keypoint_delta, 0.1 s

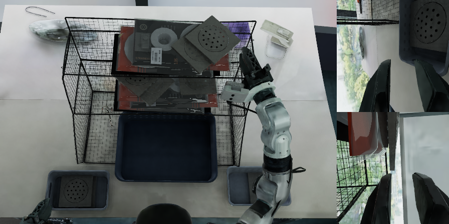R 186 723 459, -32 -2 95, 5 -100 0, 25. L -335 1024 149, 27 51 82, -2 85 -52, 25. Camera 1147, 1 92 39, 100 -1 0

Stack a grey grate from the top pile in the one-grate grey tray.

R500500500499505500500496500 L500500499501506496501499502
